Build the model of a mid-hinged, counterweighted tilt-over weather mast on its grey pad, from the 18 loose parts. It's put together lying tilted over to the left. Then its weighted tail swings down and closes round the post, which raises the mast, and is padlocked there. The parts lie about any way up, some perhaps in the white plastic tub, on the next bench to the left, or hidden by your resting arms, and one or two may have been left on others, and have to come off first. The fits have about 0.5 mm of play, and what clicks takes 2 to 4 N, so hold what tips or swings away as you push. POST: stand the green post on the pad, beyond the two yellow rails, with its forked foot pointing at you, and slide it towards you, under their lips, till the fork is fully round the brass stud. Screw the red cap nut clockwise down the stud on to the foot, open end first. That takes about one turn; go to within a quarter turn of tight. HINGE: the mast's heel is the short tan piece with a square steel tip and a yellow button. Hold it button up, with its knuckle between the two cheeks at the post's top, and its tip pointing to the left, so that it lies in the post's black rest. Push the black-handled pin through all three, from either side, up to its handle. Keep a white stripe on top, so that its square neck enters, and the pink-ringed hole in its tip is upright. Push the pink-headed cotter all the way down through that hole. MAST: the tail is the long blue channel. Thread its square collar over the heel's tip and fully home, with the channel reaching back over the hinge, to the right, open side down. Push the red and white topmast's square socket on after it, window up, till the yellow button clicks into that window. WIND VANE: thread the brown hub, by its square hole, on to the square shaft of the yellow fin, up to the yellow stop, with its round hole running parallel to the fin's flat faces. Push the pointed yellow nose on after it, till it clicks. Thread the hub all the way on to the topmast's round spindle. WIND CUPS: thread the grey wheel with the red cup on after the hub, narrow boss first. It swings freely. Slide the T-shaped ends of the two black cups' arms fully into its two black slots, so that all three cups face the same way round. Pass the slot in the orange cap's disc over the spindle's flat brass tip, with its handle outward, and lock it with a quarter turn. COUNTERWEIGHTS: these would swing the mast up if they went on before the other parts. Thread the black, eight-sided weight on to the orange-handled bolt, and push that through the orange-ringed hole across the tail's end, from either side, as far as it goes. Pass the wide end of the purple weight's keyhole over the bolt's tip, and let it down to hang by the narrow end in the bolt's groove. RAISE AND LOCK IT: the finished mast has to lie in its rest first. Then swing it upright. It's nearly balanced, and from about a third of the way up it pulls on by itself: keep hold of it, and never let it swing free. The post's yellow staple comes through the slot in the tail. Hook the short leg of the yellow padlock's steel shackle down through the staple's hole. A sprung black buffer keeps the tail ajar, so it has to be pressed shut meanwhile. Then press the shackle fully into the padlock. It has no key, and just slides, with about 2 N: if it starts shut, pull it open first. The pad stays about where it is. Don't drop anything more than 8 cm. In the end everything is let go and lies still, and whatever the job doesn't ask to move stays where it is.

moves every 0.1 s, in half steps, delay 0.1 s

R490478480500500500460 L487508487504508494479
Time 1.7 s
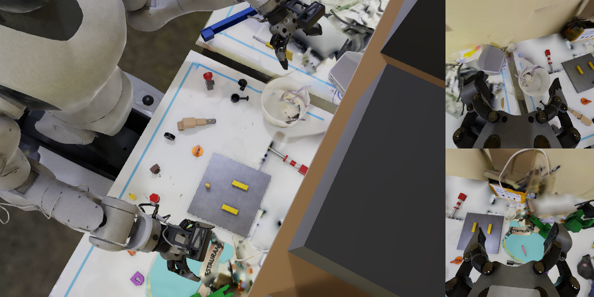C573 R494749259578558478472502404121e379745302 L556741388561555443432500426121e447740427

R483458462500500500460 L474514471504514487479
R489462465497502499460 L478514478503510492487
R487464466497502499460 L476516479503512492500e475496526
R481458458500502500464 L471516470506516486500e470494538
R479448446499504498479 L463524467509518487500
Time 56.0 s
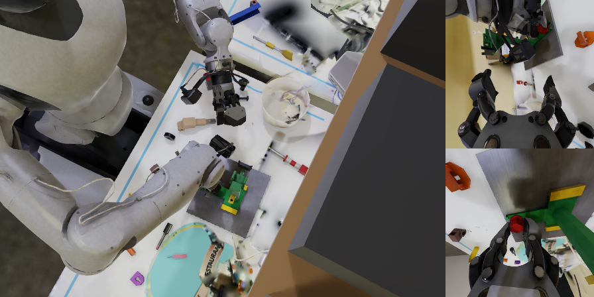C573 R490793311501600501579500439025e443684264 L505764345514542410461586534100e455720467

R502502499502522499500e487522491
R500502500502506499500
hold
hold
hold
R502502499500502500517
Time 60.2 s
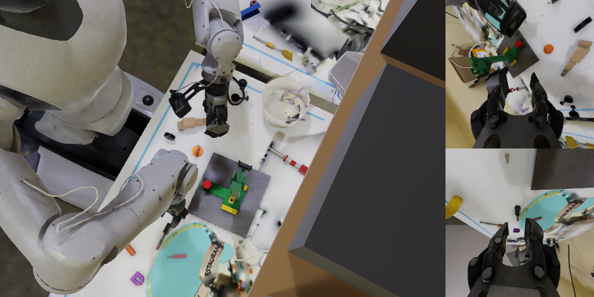C573 R463785285485594470590501455032e438672257 L494757341489581442465552578043e489707455

Re510486511 L498518532535514503500
L498522537532514502500
L497524538533514503500
L486532539534514505500e547416438
L484538539535516503500
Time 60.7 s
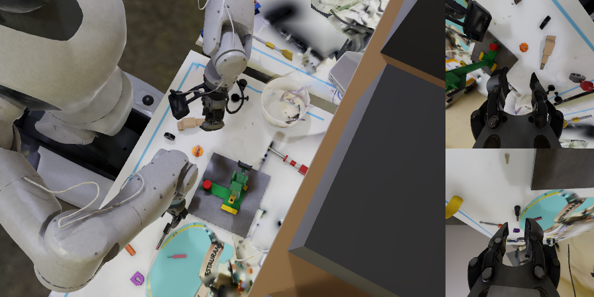C573 R463785285485594470590500455032e439671258 L490763350478593470473524593043e506686445

L475542539528512502500
L473540531519508502500
L472536528515506504500e511482465
L478530522513506503500e511476463
L493514513507504501500
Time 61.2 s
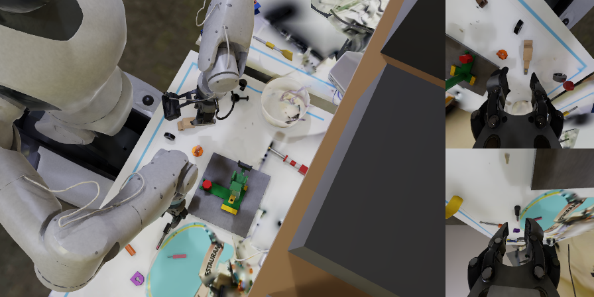C573 R463785285485594470590501455032e440671259 L484772358474596491481504598043e511678433

L493512508
L489514505502500499500e505480479
L484516508e506474472
L489510510504504500500
Re505492506 L491510509
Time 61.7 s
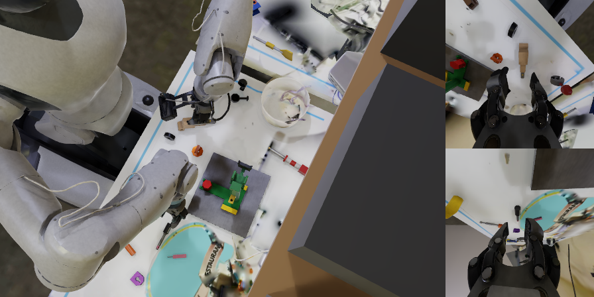C573 R463785285485594470590501455032e440670259 L481776359474596494482501598043e513674428

Re505492506 L491510505
L491512505e504472473
L489512505e505466466
L500504509
L498500505
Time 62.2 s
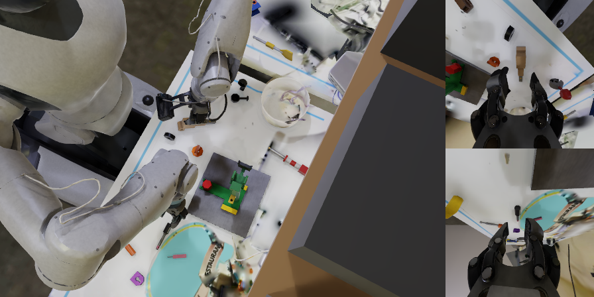C573 R463785285485594470590501455032e440670259 L479778361473596495483501599043e513670424

Le500492491
Le500494491
hold
hold
hold
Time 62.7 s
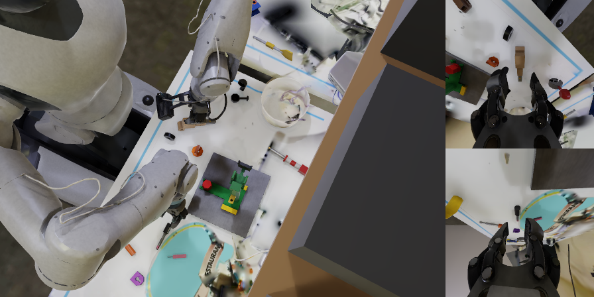C573 R463785285485594470590500455032e440670259 L479778361473596495483500599043e513669423

L495522498
L491542496503500501500
L491534500
L493528499
L496530497e500502473
L494530501e499500471
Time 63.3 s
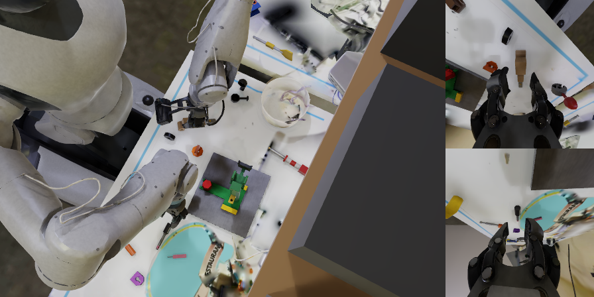C573 R463785285485594470590501455032e440670259 L477785360473596496483500599043e513673419

L499522503
L500518500
L497518499
L496518502
L498512501
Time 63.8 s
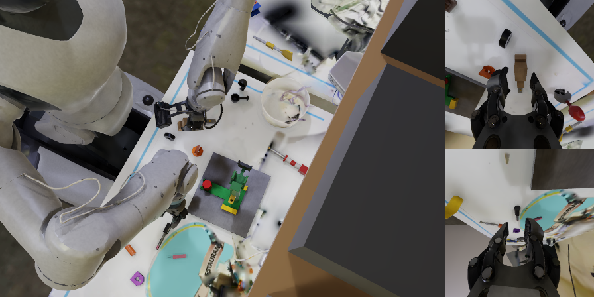C573 R463785285485594470590501455032e440670259 L476790360473596496483499599043e513675415

L498510501
L499512498e500500487
L500514500e499500485
L501508502500500500460
L504502500499498498460
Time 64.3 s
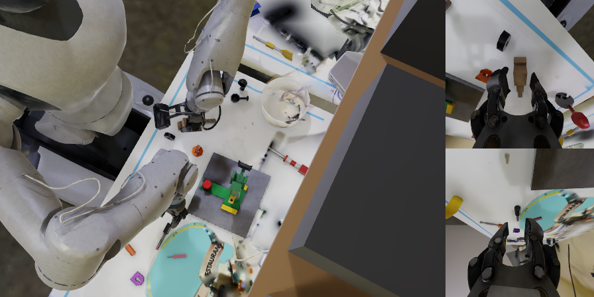C573 R463785285485594470590501455032e440670259 L475793360472596496483499599036e513676413

L504500500499500498471
L504500500499500498474
L504502500499500498474
L504502500500500500474
hold
hold
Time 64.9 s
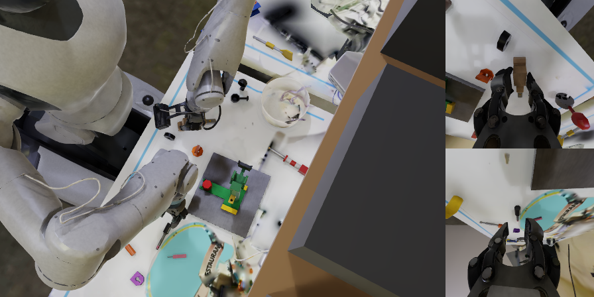C573 R463785285485594470589501455032e440670259 L475793360472596496483499599027e513675413

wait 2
L502470504
L503440505500498500490
L497452499
L506458512498490501490
L512450532500482504490
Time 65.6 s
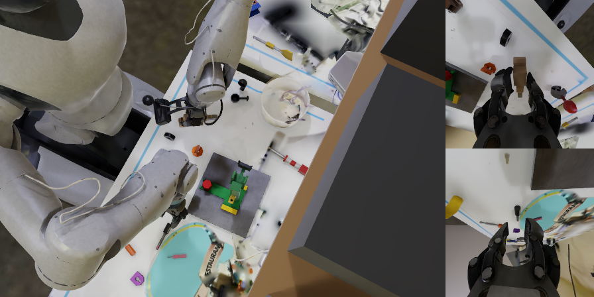C573 R463785285485594470589501455032e440670259 L476785361473596495481499598027e513669417

L516444537498480505490
L523442511499478503490
L530440485502474499490
L536438469501476497490
L533442463501478497490
